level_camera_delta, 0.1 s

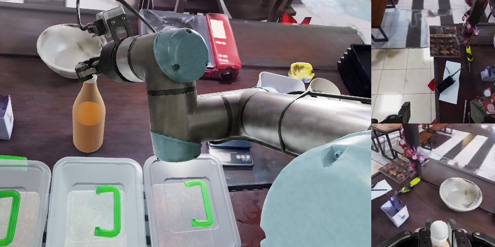R -69 567 546, -48 70 53, 74 0 67, 28. L -610 350 287, -7 89 46, 99 0 15, 88. Camera 860, 18 79 59, 98 -22 0

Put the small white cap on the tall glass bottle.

R500502498500535500472
